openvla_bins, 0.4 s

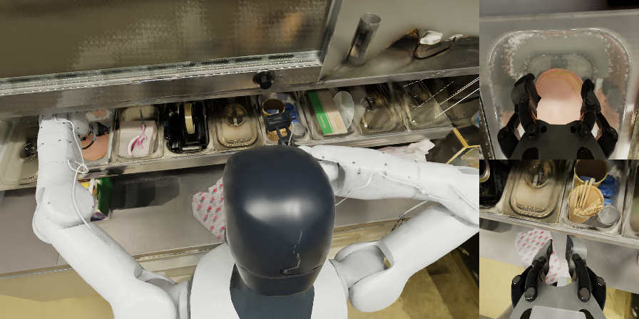R 111 -35 864, -27 -24 93, 94 -27 20, 25. L -535 -104 1046, -10 0 99, 99 -10 10, 82. Camera 1017, 0 -54 -84

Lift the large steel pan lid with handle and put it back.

62 104 150 128 135 138 53 128 128 128 128 128 128 91
